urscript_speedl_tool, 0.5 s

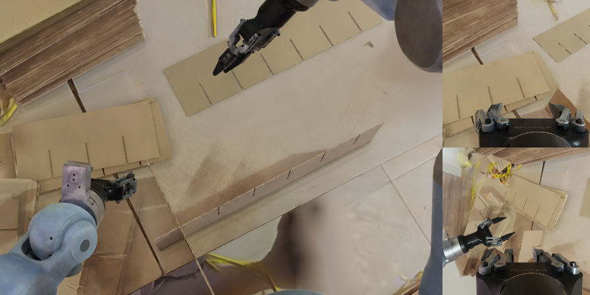R 3 958 453, -60 70 -38, 52 71 47, 31. L -215 1147 322, 8 82 56, 99 -1 -12, 78. Camera 1292, 0 95 31, 100 0 0

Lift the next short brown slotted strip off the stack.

speedl(in_tool([0.004, 0.004, -0.004, 0.01, -0.01, 0.00]), a=5) # right
rq_move(175) # right
speedl(in_tool([0.022, -0.047, 0.084, 0.20, -0.02, -0.27]), a=5) # left
rq_move(63) # left
